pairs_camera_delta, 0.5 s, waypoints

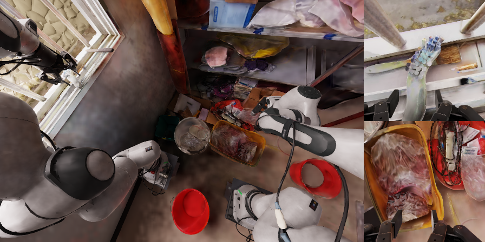R 477 29 736, 9 37 92, 71 -67 20, 49. L -508 -197 550, -4 26 97, 52 -82 24, 60. Camera 1346, -17 -35 -92

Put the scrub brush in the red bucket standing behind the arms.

R: position x=+0 y=+0 z=+0 rotation rx=-0.1 ry=+0.0 rz=+0.0 grip=+1 | L: position x=-1 y=+0 z=+2 rotation rx=+1.2 ry=+0.3 rz=+0.8 grip=-60
